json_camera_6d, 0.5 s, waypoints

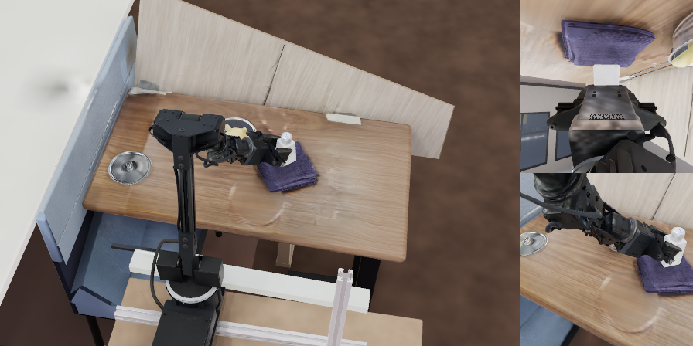R 45 -51 1472, 72 -1 69, -52 -67 53, 31. Camera 1176, 0 -63 -77
{"arm": {"position": [0.045, -0.051, 1.472], "rotation": [-0.458, 0.742, 0.489, -0.518, -0.671, 0.531], "gripper": 0.031}}

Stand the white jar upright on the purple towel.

{"arm": {"position": [0.046, -0.049, 1.475], "rotation": [-0.454, 0.739, 0.497, -0.513, -0.673, 0.532], "gripper": 0.023}}
